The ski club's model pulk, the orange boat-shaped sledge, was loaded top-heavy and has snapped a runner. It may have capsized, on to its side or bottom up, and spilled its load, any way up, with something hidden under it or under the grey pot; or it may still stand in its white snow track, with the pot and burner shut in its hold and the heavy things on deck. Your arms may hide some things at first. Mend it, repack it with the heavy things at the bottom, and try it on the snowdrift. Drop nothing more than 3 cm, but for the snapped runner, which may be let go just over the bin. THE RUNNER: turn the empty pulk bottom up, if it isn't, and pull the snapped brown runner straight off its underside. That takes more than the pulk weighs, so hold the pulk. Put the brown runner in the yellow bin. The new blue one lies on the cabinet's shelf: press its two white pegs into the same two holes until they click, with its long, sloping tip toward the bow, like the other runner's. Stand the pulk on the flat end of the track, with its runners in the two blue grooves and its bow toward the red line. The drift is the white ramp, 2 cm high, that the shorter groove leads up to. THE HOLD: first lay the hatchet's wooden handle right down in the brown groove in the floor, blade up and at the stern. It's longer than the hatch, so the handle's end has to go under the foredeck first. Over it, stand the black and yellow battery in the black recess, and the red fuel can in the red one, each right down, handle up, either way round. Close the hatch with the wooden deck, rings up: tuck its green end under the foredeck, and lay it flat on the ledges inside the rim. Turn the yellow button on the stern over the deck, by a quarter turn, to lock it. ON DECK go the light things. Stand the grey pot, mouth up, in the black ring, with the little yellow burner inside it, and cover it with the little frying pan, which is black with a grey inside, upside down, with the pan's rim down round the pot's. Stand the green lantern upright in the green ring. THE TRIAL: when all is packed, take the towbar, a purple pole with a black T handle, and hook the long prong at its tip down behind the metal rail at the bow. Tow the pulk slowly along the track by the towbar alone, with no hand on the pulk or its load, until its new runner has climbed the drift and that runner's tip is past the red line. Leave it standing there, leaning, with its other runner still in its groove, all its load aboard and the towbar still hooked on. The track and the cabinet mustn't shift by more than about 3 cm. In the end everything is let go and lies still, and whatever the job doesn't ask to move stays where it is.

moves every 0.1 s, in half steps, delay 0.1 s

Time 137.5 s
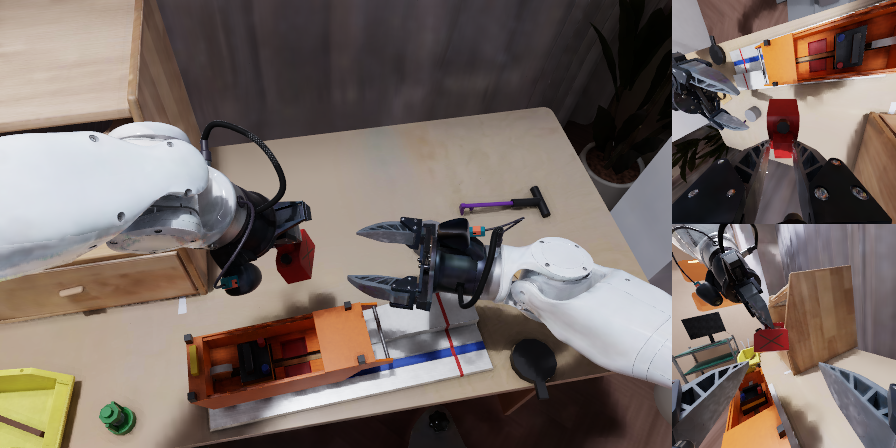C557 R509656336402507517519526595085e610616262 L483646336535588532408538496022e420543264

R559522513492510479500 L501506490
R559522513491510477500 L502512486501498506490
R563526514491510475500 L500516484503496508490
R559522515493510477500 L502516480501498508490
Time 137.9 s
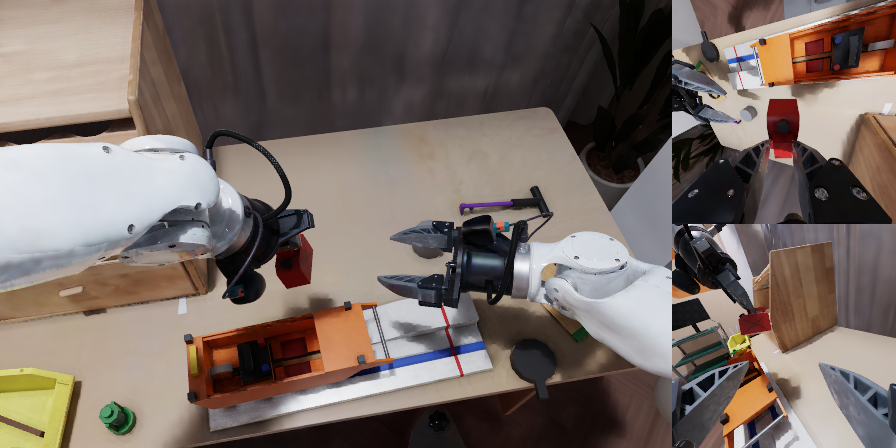C557 R522662338406526523530529591085e614610258 L483648334530589535406534495022e422542264

R559522513493510477500 L502516480501498508490
R565524514493512477500 L503518478503496510490
R561522513492512479500 L503518476503496510490
R559524513491510477500 L503520476503498510490
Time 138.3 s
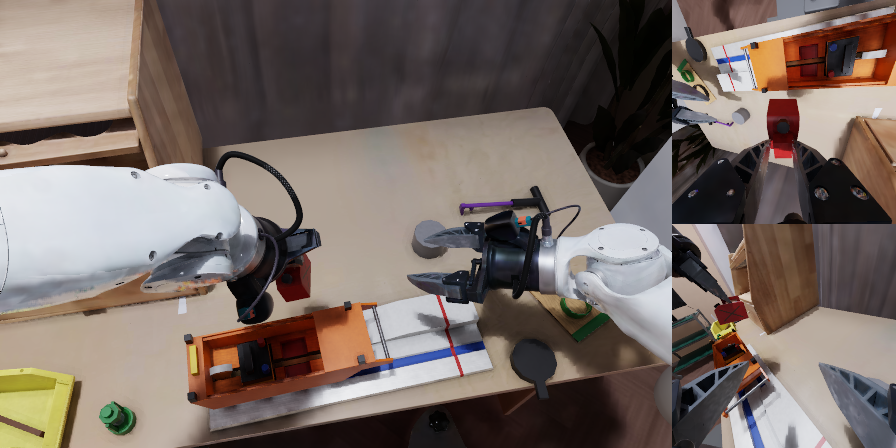C557 R534668341414542528542529586085e616605255 L483651331523590538404528492022e425541265

R563524514491510475500 L503522476505496511490
R559520515492510479500 L503520476503496510490
R561520515492510479500 L503522474501498510490
R566522518493512475500 L501522474503496510490e519504512
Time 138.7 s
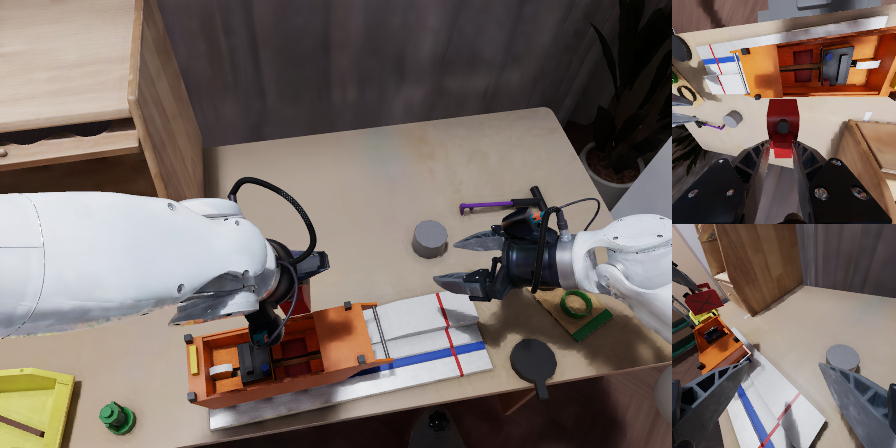C557 R548674343426560530554527580085e617602254 L483656327514590542403521489022e430540266

R560518517495512477500 L501524472503496510490
R558518517492510479500 L503524472503496510490
R567524516491512477500 L503524474503496512490
R556518517492510479500 L503524474501498510490
